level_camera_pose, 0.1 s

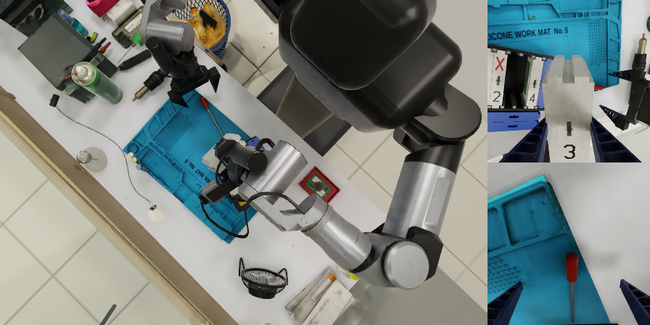R -139 1005 290, 13 97 -23, 87 0 49, 102. L -43 800 80, -36 91 21, -63 -40 67, 43. Camera 1051, 0 100 8, 100 0 0
R465751323513597477587500549102 L489700270464591521437460567043

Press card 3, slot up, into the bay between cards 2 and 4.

R466751322513597477587500550103 L489700270464591521437460567029
